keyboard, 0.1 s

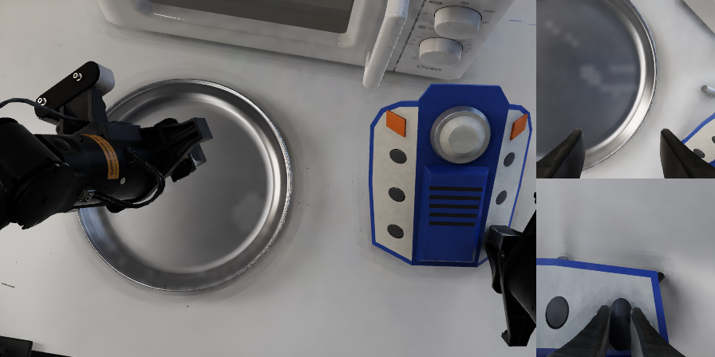R 252 827 117, -15 81 56, -9 55 -83, 13. L -96 738 182, 40 88 24, 83 -46 31, 50. Camera 893, 0 98 22, 100 0 0

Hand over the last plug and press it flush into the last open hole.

R> x5
